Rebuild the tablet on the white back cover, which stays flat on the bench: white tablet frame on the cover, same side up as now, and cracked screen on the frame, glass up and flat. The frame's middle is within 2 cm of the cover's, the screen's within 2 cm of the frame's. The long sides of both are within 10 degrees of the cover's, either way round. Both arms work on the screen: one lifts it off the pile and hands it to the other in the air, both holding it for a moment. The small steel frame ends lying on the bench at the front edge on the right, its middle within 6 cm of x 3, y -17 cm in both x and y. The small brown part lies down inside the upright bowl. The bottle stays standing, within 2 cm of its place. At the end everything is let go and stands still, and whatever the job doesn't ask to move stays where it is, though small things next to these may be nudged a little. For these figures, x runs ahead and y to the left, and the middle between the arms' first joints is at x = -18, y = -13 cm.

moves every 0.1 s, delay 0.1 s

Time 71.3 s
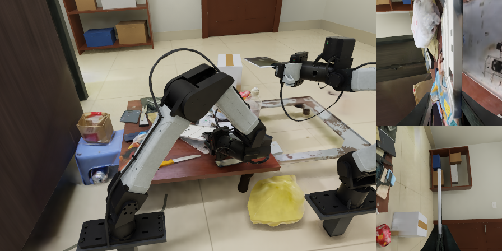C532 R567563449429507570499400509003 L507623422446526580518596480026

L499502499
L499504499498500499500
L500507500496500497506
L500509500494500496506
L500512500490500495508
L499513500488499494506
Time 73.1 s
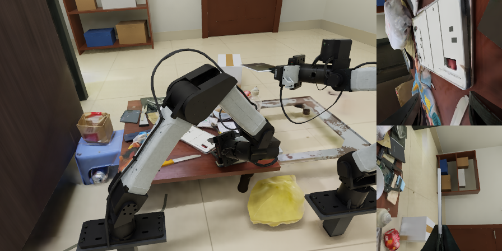C532 R563568446424515563496402519003 L513627416451544575529590466044

R439511467491467498498 L476429502499507464500
R436515466493468499497 L462432503495510462500
R435524467495473500497 L444445504487511463500
R435530470497478500497 L441456502482513464500
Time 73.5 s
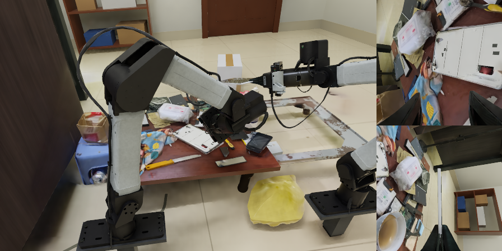C532 R542575437408522533487405527003 L503604418477557579566569469044

R440538475498484500497 L441467499476513463500
R446551478496489499498 L446471497472515461500
R459560485495494497498 L460476495474516462500
R468562489494497496497 L478466499481517460500
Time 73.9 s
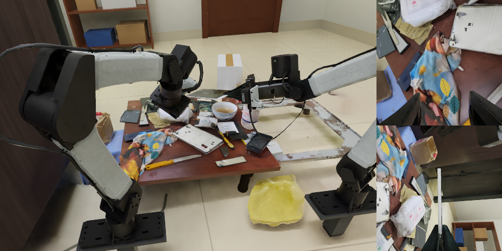C532 R521586429403519517485403521003 L474597418496581558586533461044

R480555495495499497497 L496465499490518466500
R487548497495500497498 L505470502496517473500
R493537498496501497498 L514480502500515481500
R495528496496501498498 L515484502503512487500
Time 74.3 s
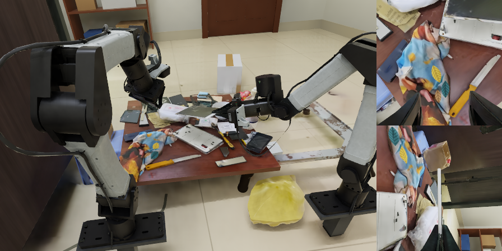C532 R515601429403521515483404523003 L469592417521586546588504453044

R498517495497500498498 L514484502505509491500
R499512495497500498498 L510485502505506493500
R500510495497500499497 L507485503505505495500
R500510495497500499497 L506486503505504495500
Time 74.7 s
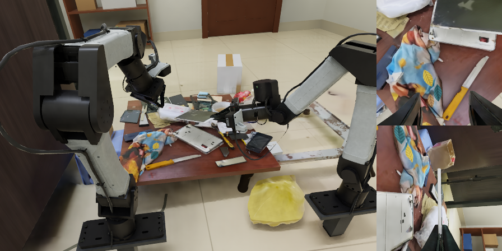C532 R515603429404521516483404523003 L472591417526585545586501449044

R500510495497500498498 L505488502504503496500
R500510495497499498497 L504491501503502497500
R500508496 L502493501503502498500
R500506497 L501495500
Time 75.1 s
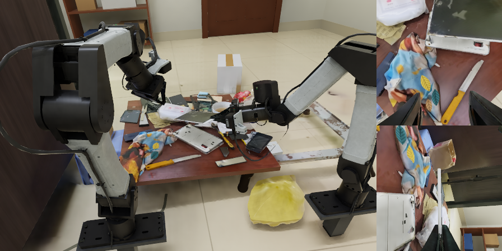C532 R515604429404522516482404524003 L473589418531583546584499446044

R500503497 L500496500
R500501498 L500497499
L499498500
hold
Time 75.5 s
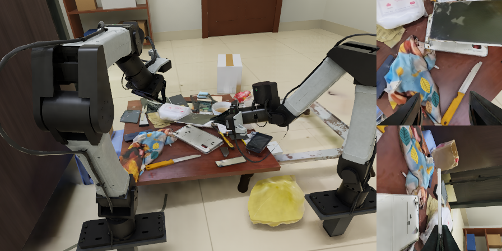C532 R515605428404522516482405525003 L473588418532582547584499446044

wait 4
R499502500
R499505501
R498512503
R497517505502499500498
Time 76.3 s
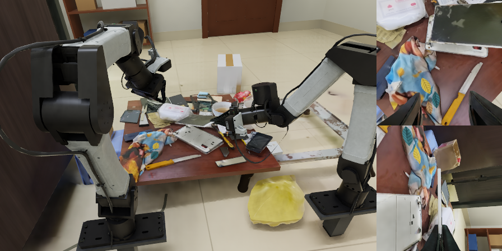C532 R515607428404523515481405525003 L473588418531582547584499446044

R498522507
R498524508
R499521507503499500497
R499517506504499500498
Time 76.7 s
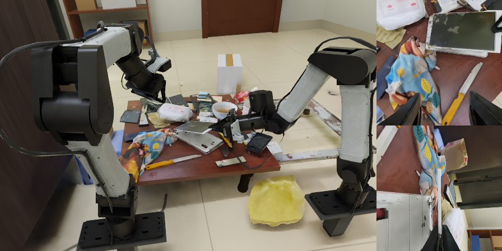C532 R514616429404524514480406526003 L473588418531582547584499446044

R499511505504499501498
R500507505504500501497
R500504505503500501497
R501503505
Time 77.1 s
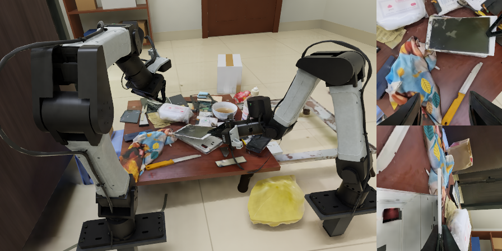C532 R513619429404524514480405524003 L473588418531582547584499446044

R501502504
R501501504
R501501504502500500524
R501501504502500500524
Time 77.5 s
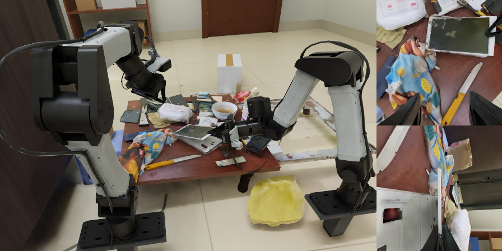C532 R513620429404523514480405524011 L473588418531582547584499446044

R501501504502501500515
R501499505
R501498505
R501498504
